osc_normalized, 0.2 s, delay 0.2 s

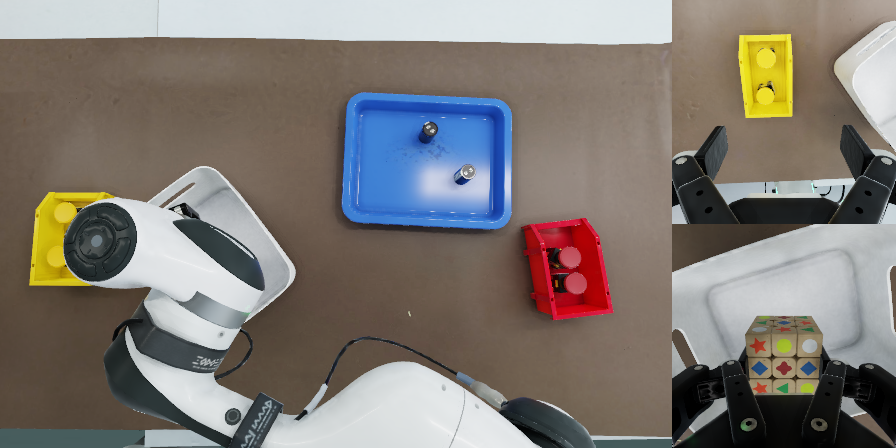R 467 195 157, 0 1 -100, 93 37 1, 57. L 519 464 344, 0 -3 -100, -3 -100 3, 88. Camera 434 -12 868, 11 0 -99, 0 -100 0

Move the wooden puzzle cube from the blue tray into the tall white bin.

[-0.001, -0.005, -0.174, 0.000, 0.000, 0.000, 0.60, 0.000, 0.000, 0.000, 0.000, 0.000, 0.000, -1.00]
